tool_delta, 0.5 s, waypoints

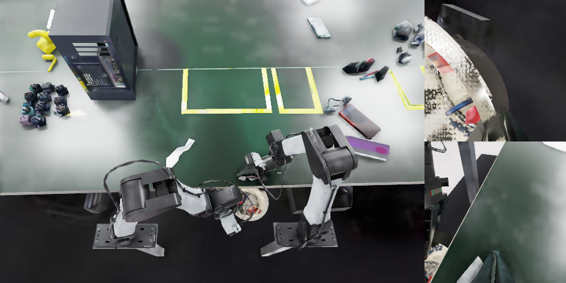R 121 927 342, -89 39 -26, -28 -1 96, 0. L 98 994 235, 50 85 15, -79 53 -32, 13. Camera 939, 1 89 46, 100 -1 0

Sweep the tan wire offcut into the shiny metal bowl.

R511444505502495506500 L500500500500500501487
